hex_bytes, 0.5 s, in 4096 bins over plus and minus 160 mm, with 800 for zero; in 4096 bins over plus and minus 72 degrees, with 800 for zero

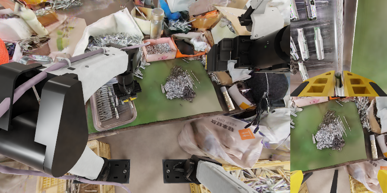R 228 244 216, 3 88 48, 100 -2 -2, 94. L -71 493 230, -3 100 -7, 95 5 32, 9. Camera 550, 0 90 44, 100 0 0

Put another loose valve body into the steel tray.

80080080080080080000077660F9DF7F98027E6F1F
